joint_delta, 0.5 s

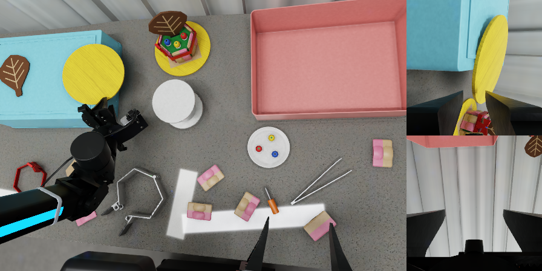R joints 0 3 1 0 4 -2, 248 -257 278, 100 -4 -9, 4 100 2, 84. L joints -22 130 50 52 -32 76, 478 164 102, 88 23 -42, 42 7 90, 29. Camera 322 -210 726, 13 21 -97, 3 -98 -21

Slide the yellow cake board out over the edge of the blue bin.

L506518508554487502501
